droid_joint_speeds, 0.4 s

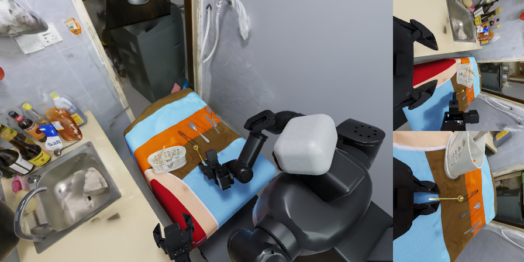R joints -73 -3 130 -97 -114 -48 -84, 425 31 11, 70 -14 -70, -21 -98 -1, 21. L joints 57 7 50 -162 28 50 -33, 263 338 179, 77 -21 -60, -27 -96 -1, 92. Camera 84 341 1032, 44 -34 -83, -61 -79 0

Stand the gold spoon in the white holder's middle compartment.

[0.08, -0.04, -0.08, 0.03, 0.13, 0.08, -0.06, 1.00, 0.00, 0.00, 0.00, 0.00, 0.00, 0.00, 0.00, 0.00]
